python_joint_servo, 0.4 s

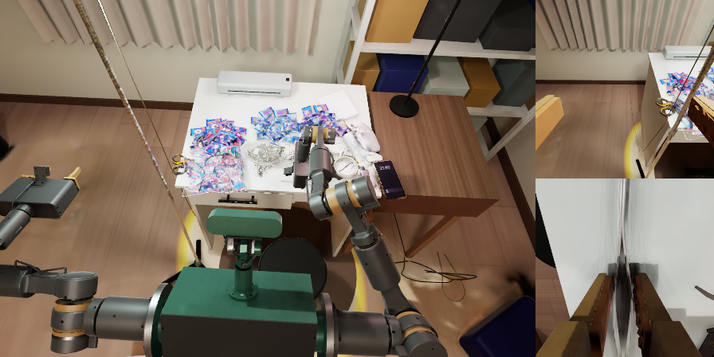R joints -96 -120 -108 67 35 73 -93, 551 -146 17, -1 0 -100, 100 0 -1, 12. L joints -157 -1 49 -139 92 -90 131, 327 500 365, 93 1 -36, 1 -100 1, 72. Camera -107 -50 1091, 52 2 -85, 6 -100 2
right.servo_j([-1.677, -2.088, -1.890, 1.165, 0.617, 1.281, -1.620])
right.gripper.move(0.012)
left.servo_j([-2.740, -0.012, 0.852, -2.433, 1.597, -1.570, 2.282])
left.gripper.move(0.072)

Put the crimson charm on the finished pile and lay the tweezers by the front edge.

right.gripper.move(0.035)
